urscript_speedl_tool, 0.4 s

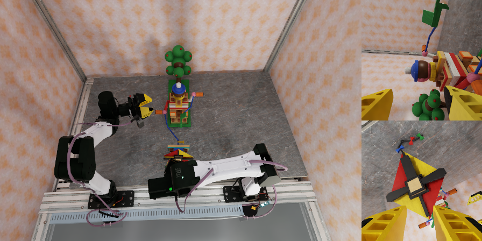R -11 747 250, -10 78 61, -90 -34 28, 31. L -136 721 519, 96 4 26, -1 99 -10, 59. Camera 956, 0 85 52, 100 0 0

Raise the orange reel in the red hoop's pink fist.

speedl(in_tool([-0.020, 0.019, -0.073, 0.01, 0.48, 0.45]), a=5) # right
rq_move(173) # right
speedl(in_tool([-0.040, 0.000, -0.008, -0.22, -0.16, -0.61]), a=5) # left
rq_move(92) # left
